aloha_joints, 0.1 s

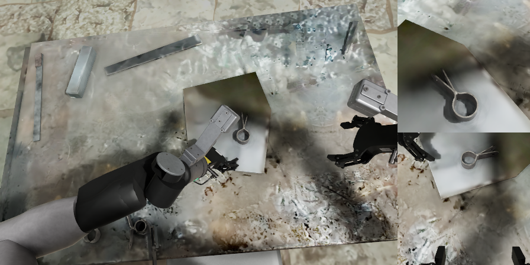R joints -21 69 37 -126 20 59 77, 328 -267 215, 30 46 -84, 84 -55 0, 70. L joints -47 37 73 -118 -87 50 41, 378 -29 65, 41 -45 -79, -75 -67 0, 68. Camera 134 -9 820, 37 5 -93, -7 -99 -8
[-0.819, 0.648, 1.282, -2.064, -1.513, 0.865, 0.720, 0.97, -0.374, 1.204, 0.654, -2.193, 0.350, 1.024, 1.351, 1.00]

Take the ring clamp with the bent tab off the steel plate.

[-0.830, 0.621, 1.286, -2.032, -1.511, 0.866, 0.716, 0.96, -0.374, 1.204, 0.654, -2.193, 0.350, 1.024, 1.351, 1.00]
